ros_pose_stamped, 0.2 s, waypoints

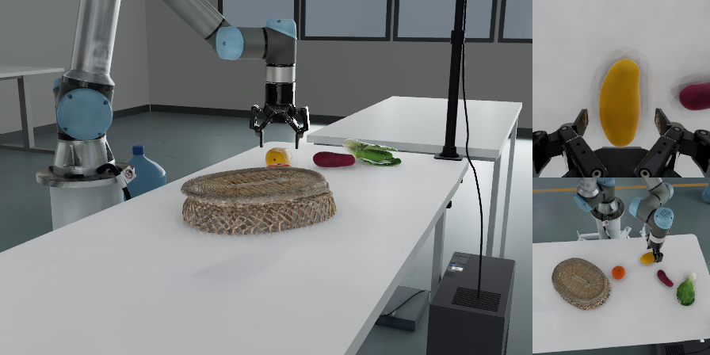R 281 407 50, -1 0 -100, 76 64 0, 88. Camera 1489 -601 363, -76 61 -24, 62 78 0
pose: {position: {x: 0.2807, y: 0.4069, z: 0.0501}, orientation: {x: -0.422, y: -0.907, z: 0.000, w: 0.005}}
gripper: {position: 0.0875}

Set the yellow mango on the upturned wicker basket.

pose: {position: {x: 0.2809, y: 0.4067, z: 0.0431}, orientation: {x: -0.421, y: -0.907, z: 0.001, w: 0.006}}
gripper: {position: 0.0876}
